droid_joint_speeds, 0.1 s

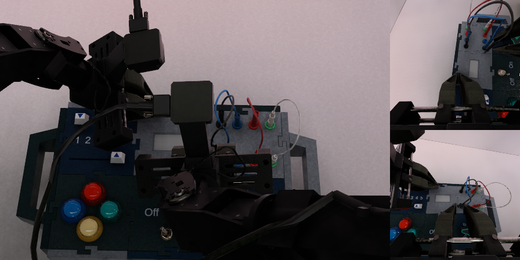R joints 68 13 36 -62 48 109, 243 -4 133, 67 -4 -74, 9 -99 14, 15. L joints -19 14 41 -68 32 117, 313 82 94, 14 -58 -80, -98 -22 -2, 0. Camera -31 -11 757, 44 4 -90, 10 -100 0

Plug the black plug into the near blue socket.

[-0.01, 0.06, 0.03, -0.09, -0.06, 0.09, 0.83, -0.01, 0.00, 0.00, -0.01, -0.01, 0.00, 1.00]
